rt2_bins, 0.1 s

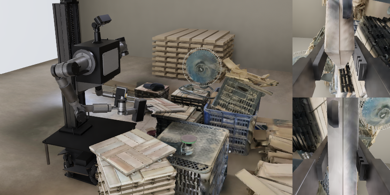R 289 233 97, 37 91 -18, 13 15 98, 23. L 129 347 100, 96 23 -16, -13 -14 -98, 23. Camera 943 -1676 918, -32 88 -34, 94 34 0

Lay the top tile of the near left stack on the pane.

0 131 124 128 128 127 124 255 132 126 128 129 128 125 255
